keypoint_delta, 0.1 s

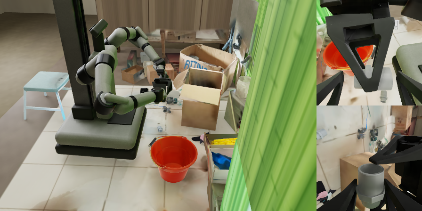R 15 815 1300, 7 64 76, 7 -77 64, 35. L 16 808 1309, -16 33 -93, -97 10 20, 71. Camera 1165, 0 56 83, 100 0 0

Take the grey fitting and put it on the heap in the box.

R500500500502473523497527478 L496505494506500500497503503
